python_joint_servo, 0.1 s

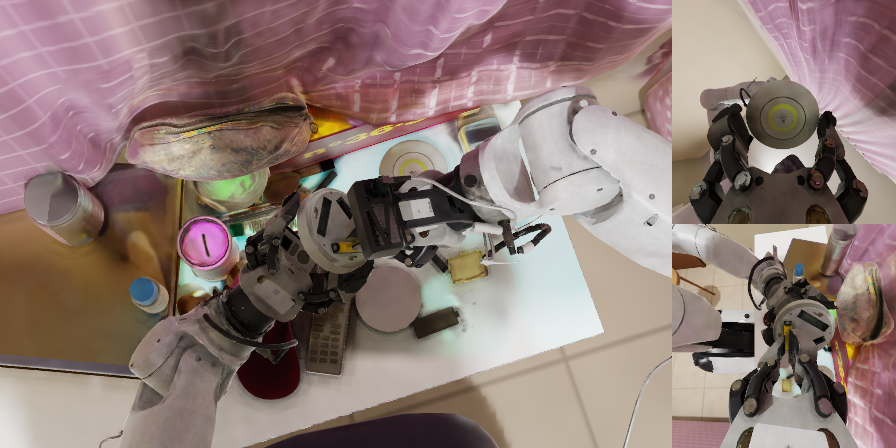R joints -19 -33 23 -107 -5 -45 50, 368 -72 289, -6 79 -61, 100 4 -5, 3. L joints 82 -87 -67 -81 -62 19 -54, 390 -49 264, 39 -80 45, 71 58 41, 93. Camera 186 -8 1288, 20 -4 -98, -21 -98 0
right.servo_j([-0.331, -0.567, 0.408, -1.861, -0.084, -0.792, 0.869])
right.gripper.move(0.003)
left.servo_j([1.427, -1.526, -1.173, -1.416, -1.084, 0.340, -0.942])
left.gripper.move(0.093)

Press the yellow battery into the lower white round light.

right.servo_j([-0.339, -0.578, 0.405, -1.860, -0.100, -0.784, 0.859])
left.gripper.move(0.053)
